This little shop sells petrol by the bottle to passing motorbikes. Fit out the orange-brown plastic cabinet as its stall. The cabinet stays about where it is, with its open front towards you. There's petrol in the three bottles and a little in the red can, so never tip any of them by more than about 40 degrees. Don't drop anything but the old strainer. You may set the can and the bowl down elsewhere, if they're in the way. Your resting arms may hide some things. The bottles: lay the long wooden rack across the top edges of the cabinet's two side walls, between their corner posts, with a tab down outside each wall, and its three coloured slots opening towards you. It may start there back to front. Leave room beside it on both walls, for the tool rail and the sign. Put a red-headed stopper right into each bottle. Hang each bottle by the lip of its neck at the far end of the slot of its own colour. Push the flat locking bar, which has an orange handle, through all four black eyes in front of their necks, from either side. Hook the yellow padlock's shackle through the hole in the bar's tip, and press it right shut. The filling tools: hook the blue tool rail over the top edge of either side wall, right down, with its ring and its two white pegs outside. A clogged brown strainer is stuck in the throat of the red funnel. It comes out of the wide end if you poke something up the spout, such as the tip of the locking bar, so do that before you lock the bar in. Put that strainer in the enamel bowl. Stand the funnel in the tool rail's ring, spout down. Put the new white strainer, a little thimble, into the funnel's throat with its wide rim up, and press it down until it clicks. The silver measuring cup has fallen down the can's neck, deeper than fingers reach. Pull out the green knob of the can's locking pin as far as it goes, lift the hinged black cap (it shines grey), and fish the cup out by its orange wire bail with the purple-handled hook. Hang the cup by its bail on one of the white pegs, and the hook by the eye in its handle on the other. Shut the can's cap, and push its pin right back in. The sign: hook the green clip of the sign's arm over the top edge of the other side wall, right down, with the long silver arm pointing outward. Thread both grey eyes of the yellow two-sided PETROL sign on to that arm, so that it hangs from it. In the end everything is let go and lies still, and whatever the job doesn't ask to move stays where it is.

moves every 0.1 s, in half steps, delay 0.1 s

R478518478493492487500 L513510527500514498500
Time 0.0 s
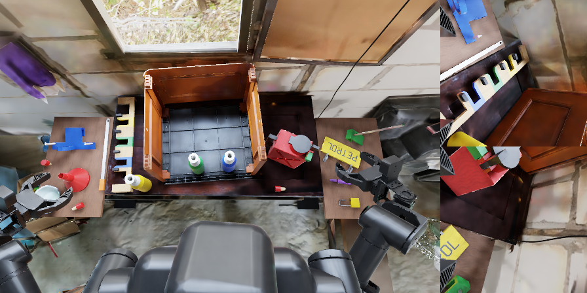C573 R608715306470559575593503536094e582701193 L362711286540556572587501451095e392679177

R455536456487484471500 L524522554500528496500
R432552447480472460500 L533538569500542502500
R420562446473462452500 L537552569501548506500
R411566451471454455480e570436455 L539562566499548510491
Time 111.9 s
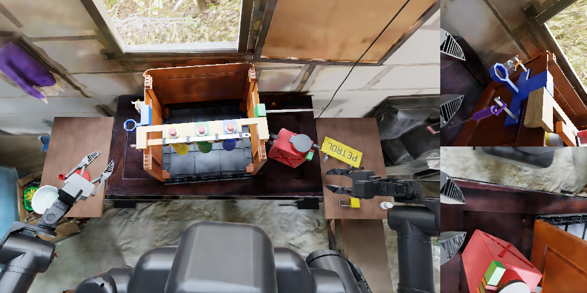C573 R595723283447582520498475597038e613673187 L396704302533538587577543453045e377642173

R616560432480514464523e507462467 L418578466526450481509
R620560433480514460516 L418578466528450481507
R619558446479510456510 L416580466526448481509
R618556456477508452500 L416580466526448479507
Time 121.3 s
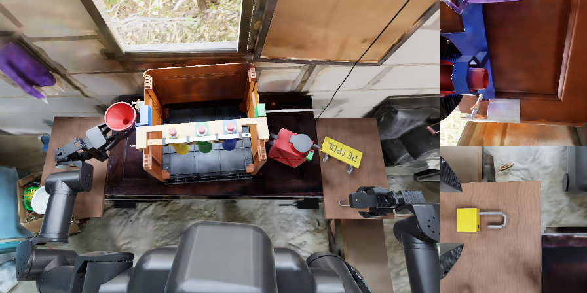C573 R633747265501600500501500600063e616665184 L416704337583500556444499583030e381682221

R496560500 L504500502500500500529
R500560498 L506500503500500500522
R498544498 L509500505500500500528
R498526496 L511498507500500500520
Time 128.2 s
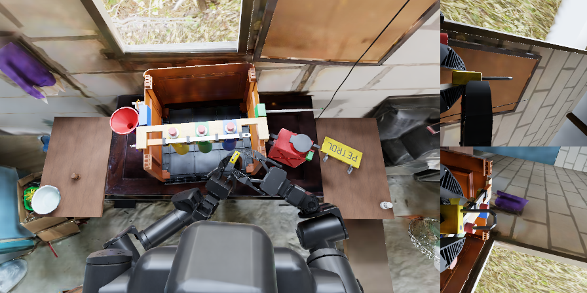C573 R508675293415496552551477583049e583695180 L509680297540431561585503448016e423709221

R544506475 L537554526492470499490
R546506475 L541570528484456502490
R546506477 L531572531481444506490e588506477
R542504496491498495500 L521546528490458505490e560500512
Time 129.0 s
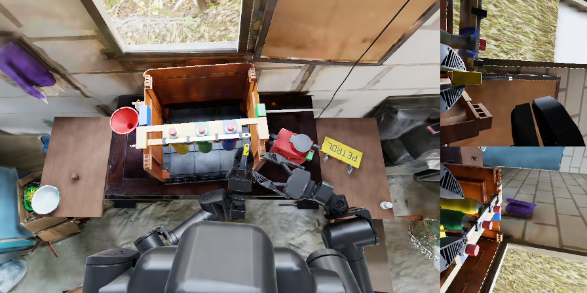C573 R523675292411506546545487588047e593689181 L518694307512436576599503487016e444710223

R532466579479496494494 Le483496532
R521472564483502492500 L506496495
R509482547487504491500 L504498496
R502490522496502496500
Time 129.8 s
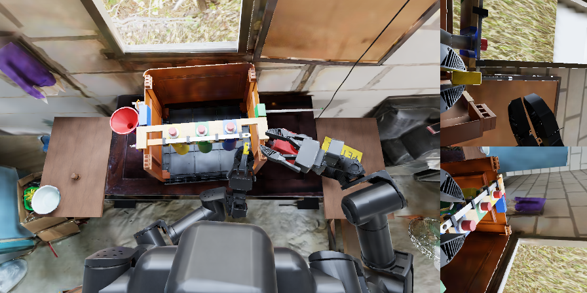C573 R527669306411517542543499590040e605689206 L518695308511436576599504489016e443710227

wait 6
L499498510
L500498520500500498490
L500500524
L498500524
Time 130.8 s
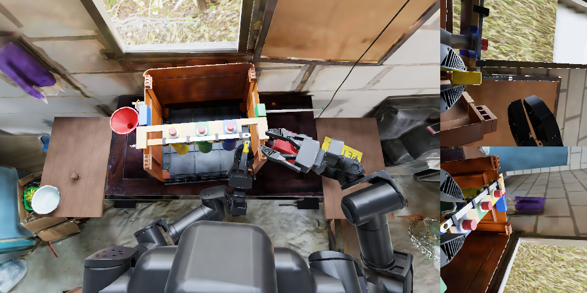C573 R527669307411517542543499590040e605689206 L518694310511436576599503489016e443709229

L496500522e499494528
L498500520e497494530
L502500516
L500502516
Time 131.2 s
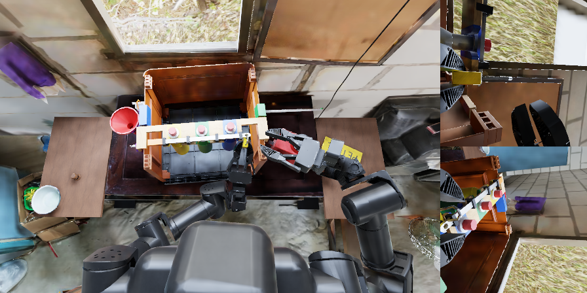C573 R527669307411517542543499590040e605689206 L517694314510436576599503489016e444708233

L499508510
L501512506
L500514504
L500512504
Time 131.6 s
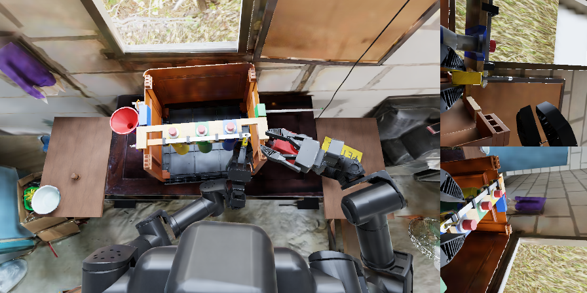C573 R527669307411517542543499590040e605689206 L517695316510436576599503489016e444708235

L502508502
L502504500
hold
Le499498510
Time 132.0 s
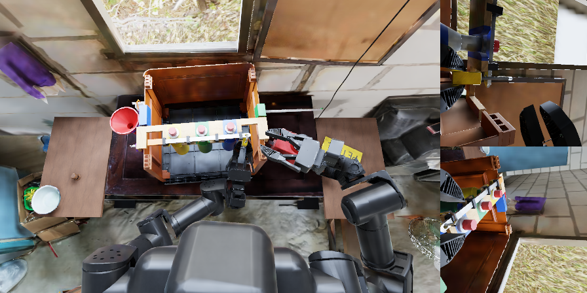C573 R527669307411517542543499590040e605689206 L517697316511436576599503489016e445708236

Le499498510
hold
hold
hold
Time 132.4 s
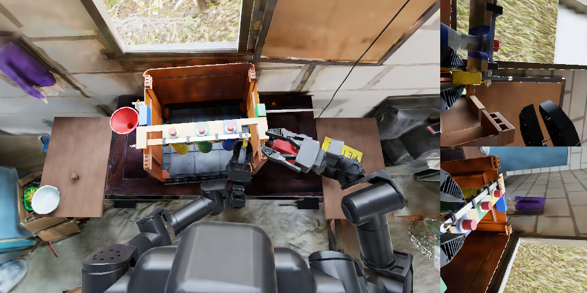C573 R527669307411517542543499590040e605689206 L517697316511436576599503489016e444707237

hold
R479504508500500500460
R459508516500500500460
R449508517500498500470
R450508519500498500490
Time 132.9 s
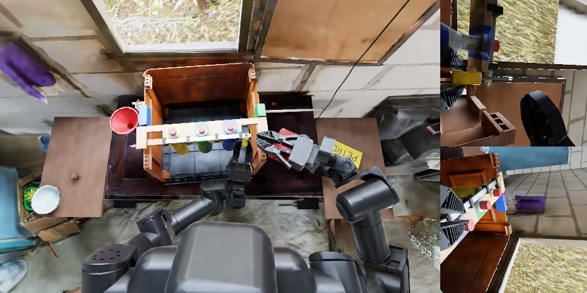C573 R522670309411518543543500590005e604690210 L517697316511436576599503489016e444707237

R450508519
R450508519
R469516513
R489524507
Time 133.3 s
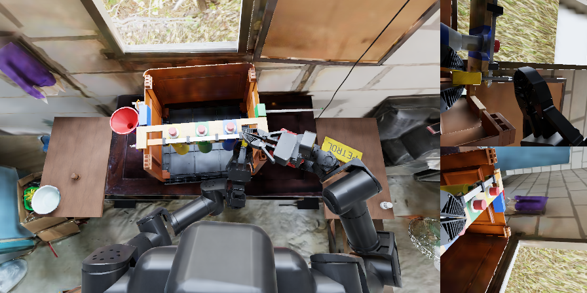C573 R513673313411518542543500590000e602692216 L517697316511436576599503489016e444707237

R498532504 L500494500
R498534504 L500488498
R498536504 L500484496
R500536504 L500484496
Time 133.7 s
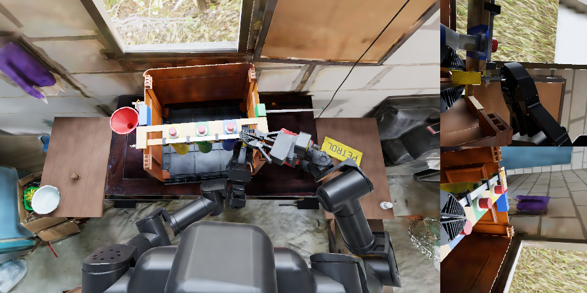C573 R512678314411517542543499590000e601693215 L517696316511436576599503489016e444708237

R500528504 L500496500
R502530504 L502502502
R502530504 L502506504
R502532504496502496500 L502508504
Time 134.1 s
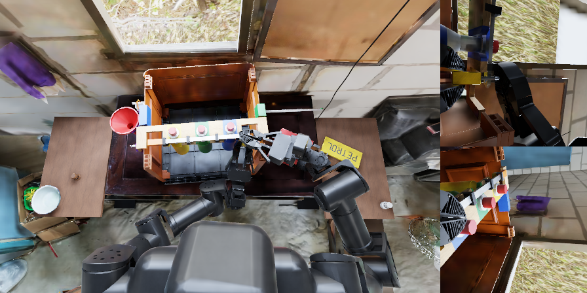C573 R511680314410515542542498591000e601693214 L517696316510437577599503489016e443708236

R502532504494502497500 L502506502
R504530502492502497500 L502504500
R504530502492502497500
R504530502492502497500
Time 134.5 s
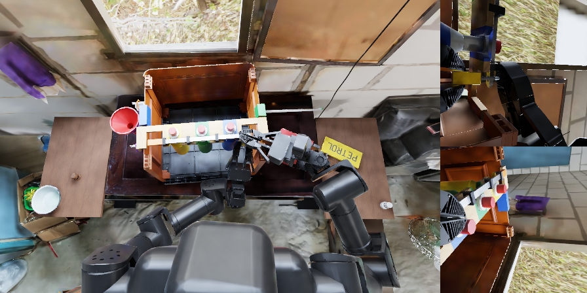C573 R511680315410514542542497591000e600694214 L517697317510436576599503489016e445707237

R504530502492502497500
R504530502492502497500
R504530502492502497500
R506530501492502497500
R506530501492502497500 L500500500500498500514
R504530502492502497500 L500500500500498500511
R504530502493502495500 L500500500500500500510
R506530501493502495500
R506530501491502495500
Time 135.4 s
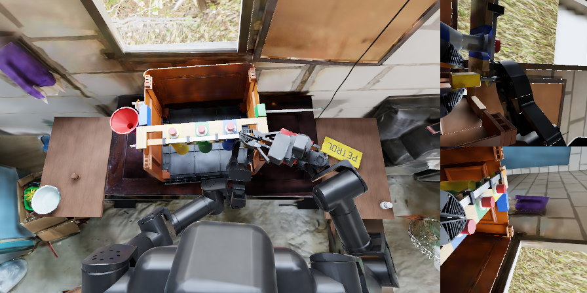C573 R511680315410514542542497591000e600694214 L517697316510436576599503489025e445707237

R504530502492502497500
R504530502494502497500
R506530501493502495500
R506530501491502495500
R504530502491502495500
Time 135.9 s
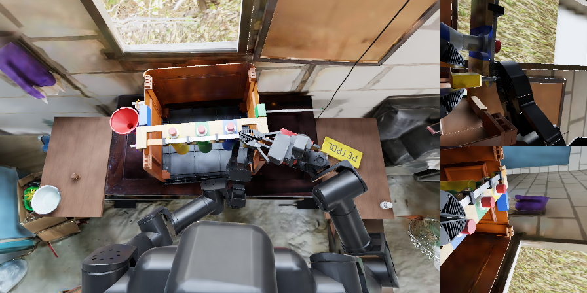C573 R511680315411514542542497591000e600694214 L517697316510436576599503489026e445707237

R506530501491500495500
R506530501494500497500
R506530501494502497500
R506530501491502495500
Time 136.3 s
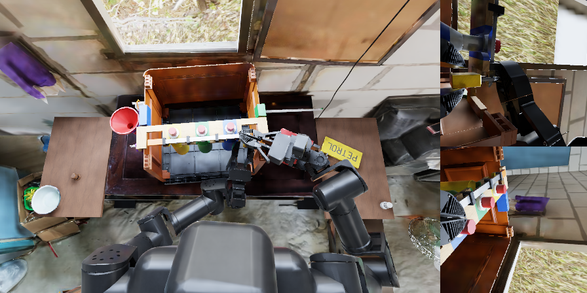C573 R511680315410514542542497591000e600694214 L517697316510436576599503489026e445707237

R504530502491502495500
R504530502493502495500
R506530501493502495500
R506530501493502495500
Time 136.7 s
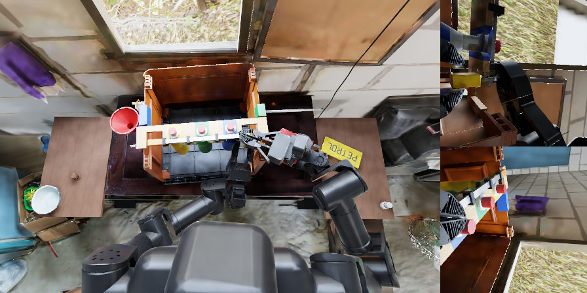C573 R511680315410514542542497591000e600694214 L517697316510436576599503489026e445707237

R506504495491502495500 L498518480
R507478491492502497500 L496536458
R507452489 L496548444
R503430492 L498546446
R534460482501506494500 L481538450495510509500
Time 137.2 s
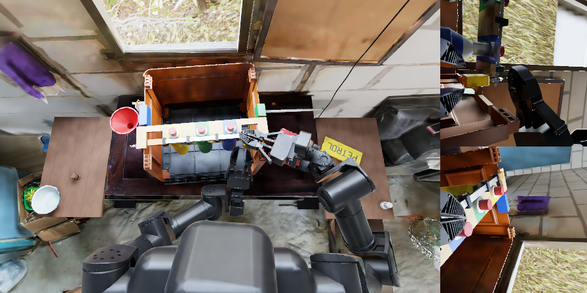C573 R512675313411518542543502590000e601693215 L516704309510436576599503490026e443708234

R568494475497514488500 L465530451490518517500e411514435
R601528466490518485500 L424530445482520522500e362504412
R619538460490516483500 L399528440478518520500
R626550457486516483514 L383528440476516521500
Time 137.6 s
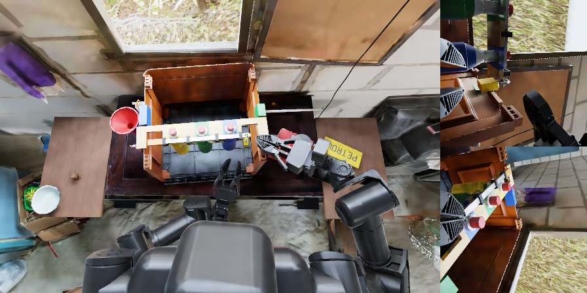C573 R527675307416526548550502586000e605689205 L506711299528445579596514476026e425708222

R628552459486516483508e498468400 L385526441474516521500
R630552459484516482510 L382526448470514519500
R630554459484516482505 L380528452468510519500
R632556458484516482512 L379530456466508518509e391396459
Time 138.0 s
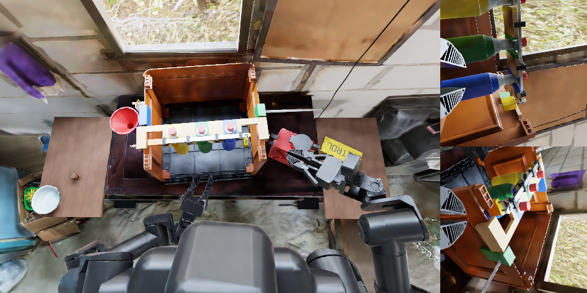C573 R552686298425541552559504581009e605682186 L481718288543468585590522463026e394694211

R632558456482516482509 L377532460464506518509e404390470
R632556456480516482513 L372534465461500516512
R630556457480516482509 L374534467459498516508
R630558457480514482513 L376536470457496516511
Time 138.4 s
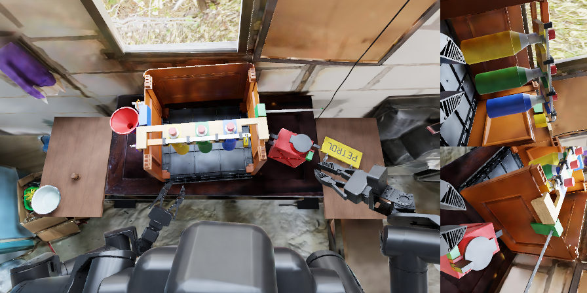C573 R578698289437557553567506574022e604674174 L454725282546497589587522455037e374671208

R630558457480514482509 L377538472455496515508
R630558457480514482513e505476487 L377536478453492513511
R628556457480514482509e507480493 L378536482453490513507
R626556457482514482512 L382532486455488513510
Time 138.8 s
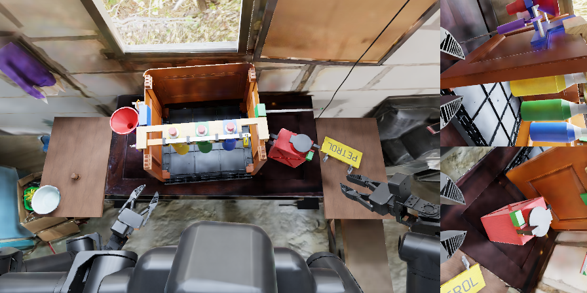C573 R605710280451572549575506566035e606667170 L428733278540531586587516454048e365647216

R626556457482512482508 L382532488455484513507
R628558455480514484506 L385528494457484510510
R628558457480514484500 L387526497459484508507e517424573
R626558457482514486500 L388522503461482508509e524430578
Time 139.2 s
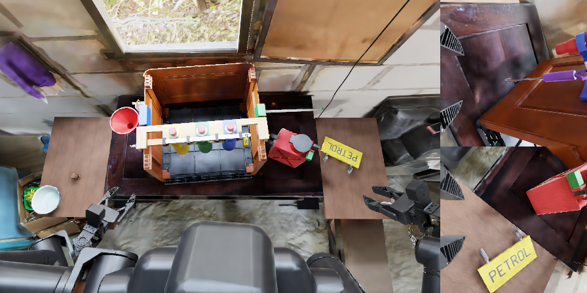C573 R631722271465584542581505558045e609663171 L402739278526560576592509461058e366629226

R622560457482512486500 L394522503461482508507
R622562457482514486500 L390518509460480506505
R623562459484514486500e522506540 L389516515462478506500
R595552470489514487500e516512535 L386510524466478505500
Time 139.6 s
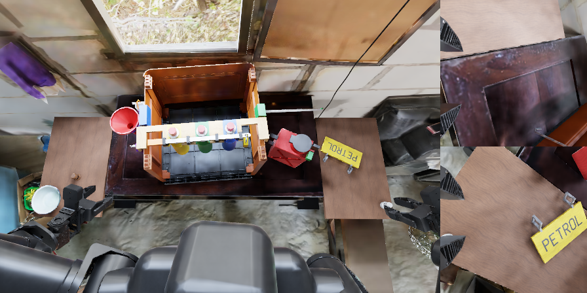C573 R656734262478592534587502550045e614661177 L378744280512580558597504474066e371616240

R565542483493512491500 L380506528468478503500
R530522497496504496500 L376498541470478503500
R510506501 L376494547472478503500
R501498506 L406498542482482500500
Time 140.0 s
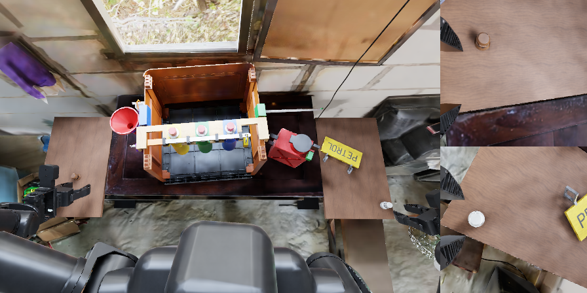C573 R668742258485594530590501544045e616662181 L353745285503592538600501491066e376609247

R499498506 L433504533488486499500e495522509
R499496506 L467508513492492499500
R501496506 L489502509
R501496506
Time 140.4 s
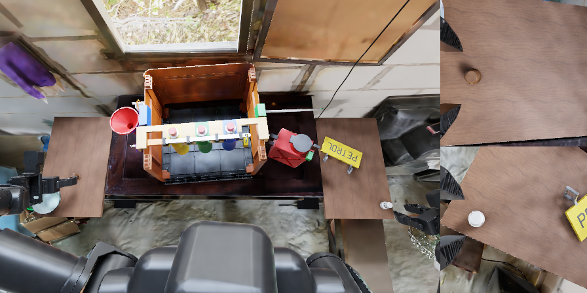C573 R668742258485594530590501544045e616662182 L342745290500595531600500499066e376612249

R501496506 L502502496
R499496506
R499496506
R500498504
R500498504
R500498504
R500498504
R500498504
R500498504
R498498504
R498498504
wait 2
L497524508
L496546517
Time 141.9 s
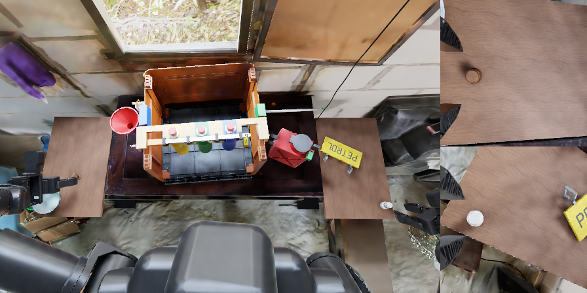C573 R667742258485594530590501544045e616662182 L342746290501595531600500499066e376613249

L498556520
L500556522
L500542516
L501526508
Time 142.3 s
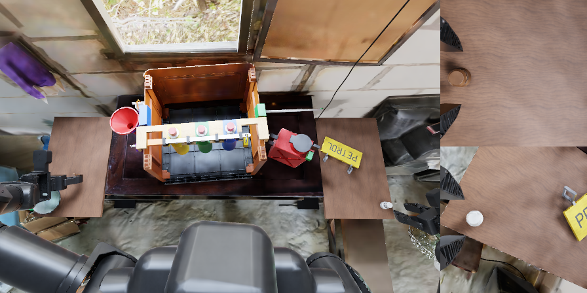C573 R667742258484594530590501544045e616662182 L341757294501595531600499500066e374622250

L498510504500502502460
L500504502500502500460
L500500502502500500460e495502492
L500500502502500500461
